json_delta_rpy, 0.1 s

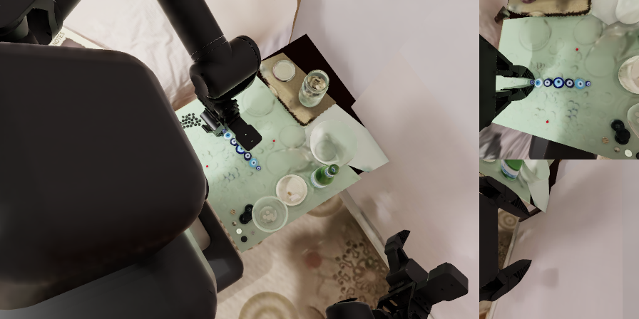R 469 -337 159, 78 22 -59, 27 -96 0, 94. L 241 162 15, 0 0 -100, -98 -19 0, 12. Camera 137 -102 986, 10 17 -98, 85 -52 0

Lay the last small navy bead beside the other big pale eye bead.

{"left": {"position": {"x": 0.1, "y": 0.6, "z": 0.2}, "grip": 0.07}}
